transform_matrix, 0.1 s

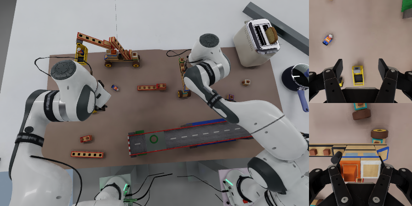R 649 -77 148, 0 0 -100, -100 -6 0, 64. L 517 379 226, 0 0 -100, -100 -7 0, 68. Camera 324 140 934, 23 -2 -97, -5 -100 1
right matrix: 0.062 -0.998 0.002 0.649 -0.998 -0.062 -0.001 -0.077 0.001 -0.002 -1.000 0.148; gripper: 0.064
left matrix: 0.068 -0.998 -0.001 0.517 -0.998 -0.068 -0.002 0.379 0.002 0.001 -1.000 0.226; gripper: 0.068

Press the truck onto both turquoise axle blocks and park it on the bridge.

right matrix: 0.068 -0.998 -0.004 0.663 -0.998 -0.068 0.007 -0.076 -0.007 0.004 -1.000 0.142; gripper: 0.024
left matrix: 0.069 -0.998 -0.001 0.517 -0.998 -0.069 -0.003 0.379 0.003 0.001 -1.000 0.226
